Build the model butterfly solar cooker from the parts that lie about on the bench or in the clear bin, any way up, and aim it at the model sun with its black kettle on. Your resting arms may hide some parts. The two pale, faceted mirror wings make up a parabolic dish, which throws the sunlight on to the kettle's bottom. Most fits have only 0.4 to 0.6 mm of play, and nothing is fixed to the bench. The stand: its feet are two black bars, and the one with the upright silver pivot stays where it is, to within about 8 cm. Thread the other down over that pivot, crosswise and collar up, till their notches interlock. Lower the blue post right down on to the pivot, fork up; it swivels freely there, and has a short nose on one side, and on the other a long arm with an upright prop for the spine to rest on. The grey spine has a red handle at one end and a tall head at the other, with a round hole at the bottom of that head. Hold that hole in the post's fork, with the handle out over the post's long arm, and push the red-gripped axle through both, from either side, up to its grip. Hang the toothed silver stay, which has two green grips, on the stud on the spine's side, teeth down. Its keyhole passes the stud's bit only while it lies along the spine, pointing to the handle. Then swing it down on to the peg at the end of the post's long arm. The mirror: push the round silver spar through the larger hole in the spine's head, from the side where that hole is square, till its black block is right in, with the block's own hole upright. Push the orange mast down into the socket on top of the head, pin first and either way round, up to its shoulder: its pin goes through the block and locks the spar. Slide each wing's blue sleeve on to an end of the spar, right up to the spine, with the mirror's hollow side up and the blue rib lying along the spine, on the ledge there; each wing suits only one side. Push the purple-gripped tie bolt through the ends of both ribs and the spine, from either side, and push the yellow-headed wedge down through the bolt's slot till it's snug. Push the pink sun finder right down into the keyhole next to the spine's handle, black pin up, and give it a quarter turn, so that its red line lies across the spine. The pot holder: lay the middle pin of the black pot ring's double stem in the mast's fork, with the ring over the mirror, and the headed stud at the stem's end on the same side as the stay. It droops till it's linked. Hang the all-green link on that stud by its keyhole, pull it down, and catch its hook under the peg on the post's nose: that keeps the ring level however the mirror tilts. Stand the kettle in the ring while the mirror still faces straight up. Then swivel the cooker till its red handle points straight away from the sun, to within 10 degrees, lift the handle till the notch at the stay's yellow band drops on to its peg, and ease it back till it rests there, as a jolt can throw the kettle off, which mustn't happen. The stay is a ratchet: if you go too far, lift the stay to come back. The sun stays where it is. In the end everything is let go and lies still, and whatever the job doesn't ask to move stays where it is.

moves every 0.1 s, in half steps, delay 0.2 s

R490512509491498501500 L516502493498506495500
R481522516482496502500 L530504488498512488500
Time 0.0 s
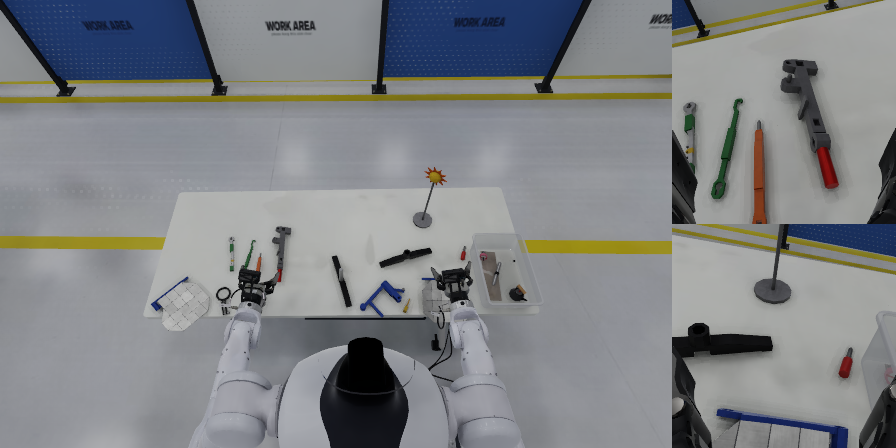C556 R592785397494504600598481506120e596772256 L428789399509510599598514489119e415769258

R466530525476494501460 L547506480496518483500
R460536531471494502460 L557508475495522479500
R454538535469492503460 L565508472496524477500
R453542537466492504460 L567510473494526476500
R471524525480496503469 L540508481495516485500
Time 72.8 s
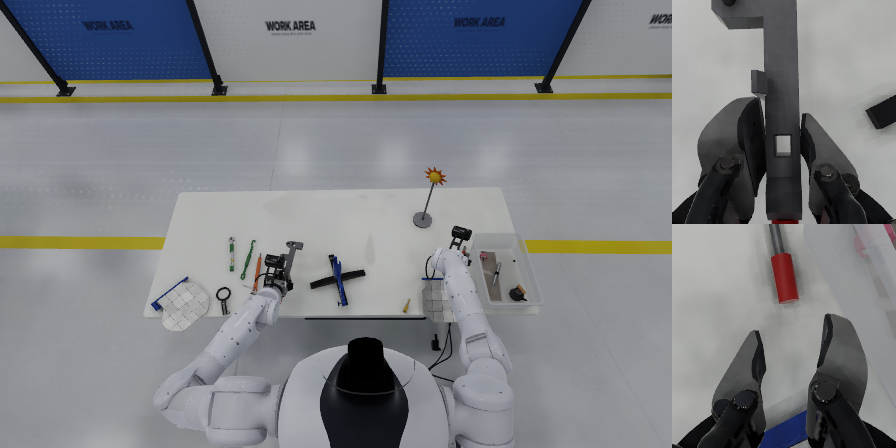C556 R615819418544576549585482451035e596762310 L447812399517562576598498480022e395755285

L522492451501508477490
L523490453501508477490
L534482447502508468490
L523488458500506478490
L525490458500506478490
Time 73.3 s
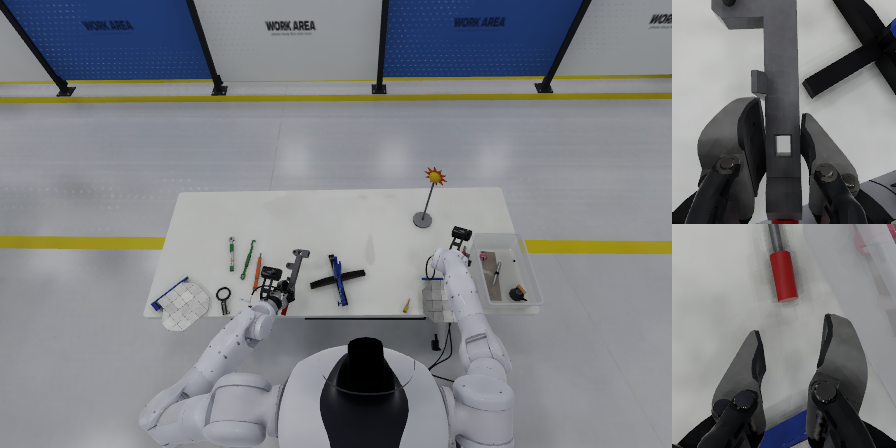C556 R615820418544576548585482451035e595762310 L454807387537554576593476472022e391752274

Re488506497 L537478455503506467490
Re488508497 L545480447500506461490
R497504497 L544482449498504461490
L547478456498504461490
L550476460497502460490
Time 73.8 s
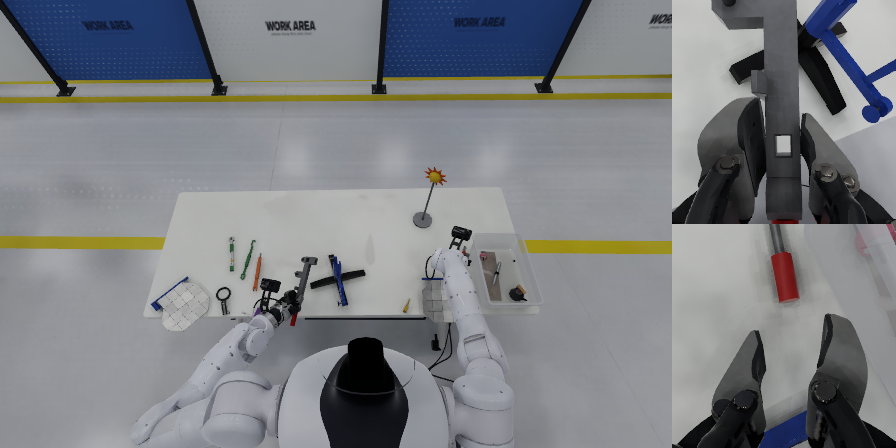C556 R615819418544576548585482451035e594762310 L464802376554540574581452467022e390749266

L550474466495500459490
L550476471495500459490
L552476478494498461490
L550480481490496460490
L552478488488494461490
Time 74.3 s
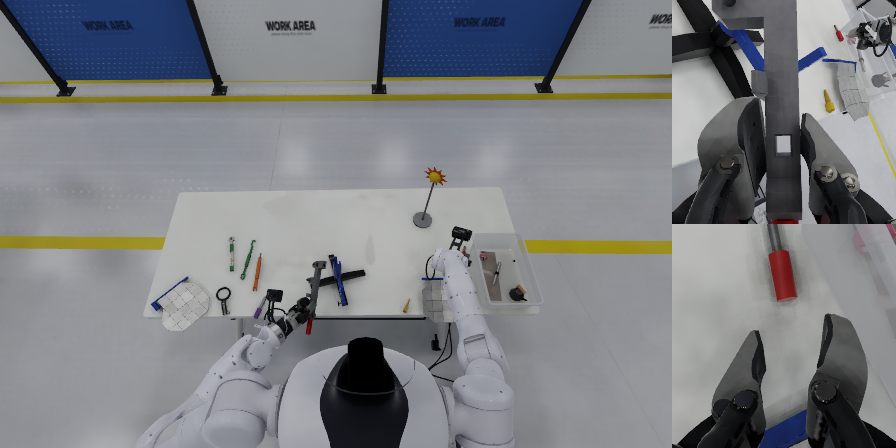C556 R615820417544576548585482451035e594763310 L476795367566521572559426467022e394753260

L552480495487492463490
L552478504484492464490
L550478509484490464490
L547480517483488467490e557540492
Re489506500 L542486519482490474490
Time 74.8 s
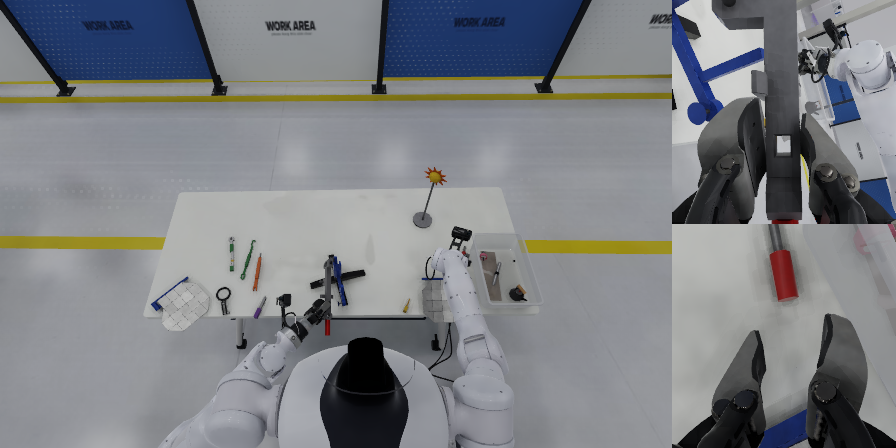C556 R615820418544576548585482451035e594763310 L489789366567507574533408480022e403760257

Re487506499 L532486517487492480490
L524488516489494485490
L520492514490494487490
L518490514491494490490
L515492510493496491490
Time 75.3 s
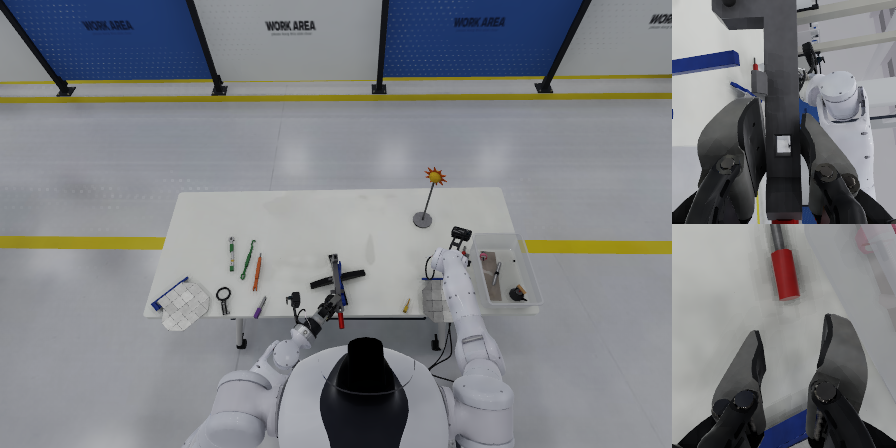C556 R615820418544576548585482451035e593763310 L497787370562506578516402495022e412767257

L513490510495496491490
L513494511492496493490
L513494511492496493490
L509492510496496494490
L507494505
